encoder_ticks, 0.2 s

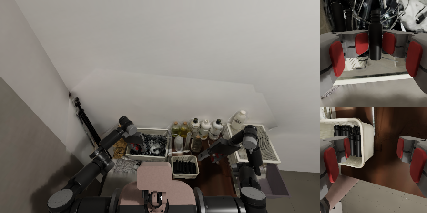R joints -45 68 -103 118 74 -130 -121, 355 -334 154, 4 37 -93, 0 -93 -37, 95. L joints -151 -107 138 -50 -39 96 -38, 485 161 56, 4 -13 -99, -24 -96 12, 18. Camera -126 -27 1223, 69 2 -73, 0 -100 -2
1535,2817,871,3391,2887,566,668,95,327,829,3621,1482,1608,3141,1618,18

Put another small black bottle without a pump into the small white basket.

1534,2816,869,3388,2888,564,664,95,248,811,3598,1508,1578,3181,1612,17
